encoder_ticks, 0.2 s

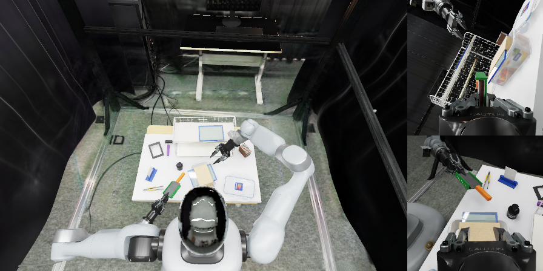R joints 45 59 -100 68 67 14 -68, 501 -54 221, -25 64 -73, 93 37 0, 44. L joints 54 -19 50 -102 26 -3 -62, 333 200 102, 85 -53 -2, -22 -32 -92, 14. Camera -140 5 1406, 57 0 -82, 1 -100 1
2555,2714,916,2826,2805,2202,1272,44,2660,1835,2616,890,2339,2011,1340,14

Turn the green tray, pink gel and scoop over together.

2557,2715,917,2827,2805,2202,1272,44,2642,1850,2610,871,2291,1905,1373,0
